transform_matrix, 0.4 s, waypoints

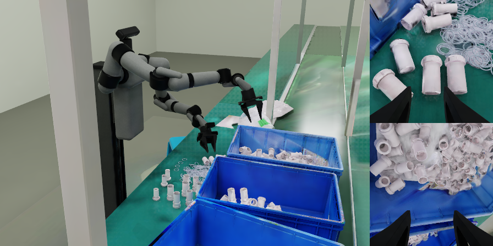R 646 -77 271, 36 -15 -92, 88 38 28, 43. L 425 8 51, 45 -71 -55, -85 -53 -1, 33. Camera 894 -1727 848, -31 89 -34, 94 33 0
right matrix: -0.309 0.880 0.361 0.646 0.912 0.381 -0.149 -0.077 -0.269 0.284 -0.920 0.271; gripper: 0.043
left matrix: 0.287 -0.845 0.451 0.425 -0.466 -0.534 -0.706 0.008 0.837 -0.008 -0.547 0.051; gripper: 0.033

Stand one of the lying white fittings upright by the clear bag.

right matrix: -0.308 0.880 0.362 0.646 0.913 0.381 -0.149 -0.077 -0.269 0.284 -0.920 0.271; gripper: 0.044
left matrix: 0.283 -0.850 0.444 0.433 -0.462 -0.526 -0.714 -0.015 0.841 -0.003 -0.541 0.016
